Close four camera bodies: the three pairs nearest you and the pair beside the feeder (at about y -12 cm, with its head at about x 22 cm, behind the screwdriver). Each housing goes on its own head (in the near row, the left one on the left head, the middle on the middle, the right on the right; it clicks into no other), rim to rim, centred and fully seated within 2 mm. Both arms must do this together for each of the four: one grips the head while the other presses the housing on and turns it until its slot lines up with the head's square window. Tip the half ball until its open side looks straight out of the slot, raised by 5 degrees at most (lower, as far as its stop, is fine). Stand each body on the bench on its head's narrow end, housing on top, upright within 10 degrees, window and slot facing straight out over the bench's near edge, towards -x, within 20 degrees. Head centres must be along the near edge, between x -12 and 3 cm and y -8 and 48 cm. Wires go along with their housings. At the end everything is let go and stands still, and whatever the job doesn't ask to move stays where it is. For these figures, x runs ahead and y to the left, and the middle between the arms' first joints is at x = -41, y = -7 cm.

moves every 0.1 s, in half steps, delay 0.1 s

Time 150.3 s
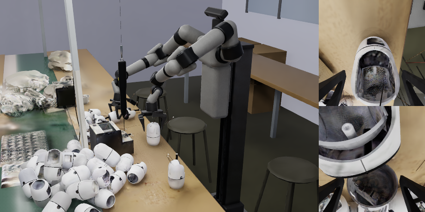C520 R437708768485596478546487412089e507619806 L493696694505598481598499521089e531594658

hold
R500500500500500500493 L500500500500502500493
R500500500500500500493 L500500500500502500493
R500500500500500500486 L501500499500500500486
R500500500500500500486 L500498500500500500486
R500500500500500500486 L500498500500500500486
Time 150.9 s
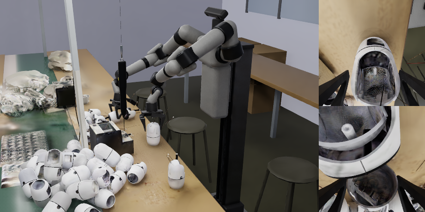C520 R437708768485596478546487412074e507619806 L493696694505598481598499520074e531594658

R500500500500500500486 L500498500500500500486
R500500500500500500493 L500500500500500500486
R500500500500500500493 L501500499500500500493
R500500500500500500493 L500500500500500500493
R500488503 L500494500500500500493
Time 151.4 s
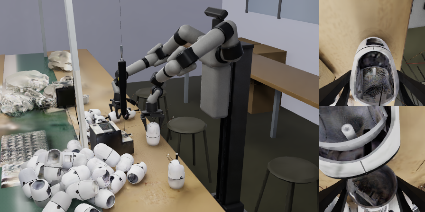C520 R437708768485596478546487412069e507619807 L493696694505598481598499520068e531594658

R502476504 L500488500
R502474504 L500484500
R496466510 L500484500
R496464510 L501486499
R497464509 L501486499
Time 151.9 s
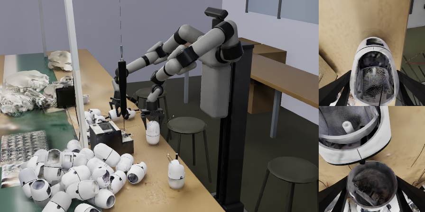C520 R438704768485596477546486412069e508617808 L493694695504598481598500519068e531593658

R498464511 L500486500
R499464510 L500484500
R499472510 L500486500
R500472506 L500486497
R504470501501502499490 L500486494500500500490
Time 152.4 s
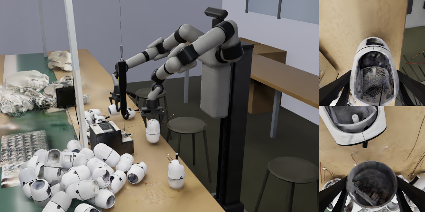C520 R438697769485596477546486412069e508612811 L493692695504598481598500518068e532591658

R504466498501504496490 L500484494
R503462500 L500484494
R503462500501502496490 L503486494500502500490
R504466501 L503486497
R507476493501506493490 L501486493500506500490
